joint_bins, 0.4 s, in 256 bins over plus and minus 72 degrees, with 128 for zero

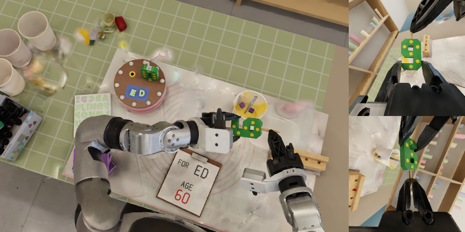R joints 27 -95 -35 -48 -4 15 17, 282 -140 208, 82 40 -40, 26 37 89, 4. L joints -69 40 -39 -34 -54 62 -1, 283 -65 179, 46 -78 -43, -86 -25 -45, 40. Camera 78 9 924, 24 8 -97, 31 -95 0

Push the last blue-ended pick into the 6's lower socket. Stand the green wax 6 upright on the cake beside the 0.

128 128 128 127 127 130 128 56 128 128 128 128 128 128 128 0
